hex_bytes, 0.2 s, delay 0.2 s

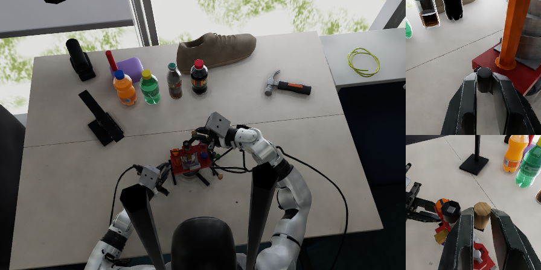R -24 827 411, -85 43 32, 35 -1 94, 15. L -124 968 366, 48 25 84, 87 2 -50, 13. Camera 1047, -1 90 44, 100 1 0

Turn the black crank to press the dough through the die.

7FE807801800800800FFF800800800800800800FFF
